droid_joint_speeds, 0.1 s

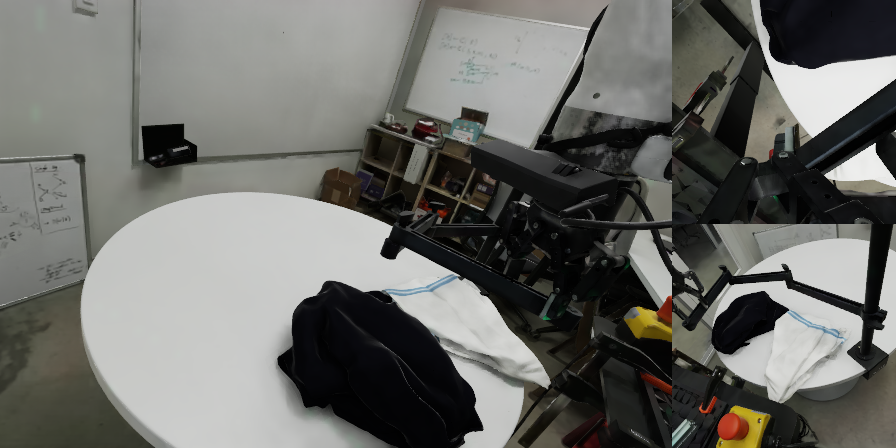R joints 14 -1 -9 -162 -18 154 153, 333 22 237, -10 -12 -99, 76 -65 0, 62. Camera 379 456 408, 44 -80 -40, -78 -56 27

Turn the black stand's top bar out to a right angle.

[-0.03, 0.00, -0.03, -0.01, 0.01, 0.01, -0.07, 0.30]
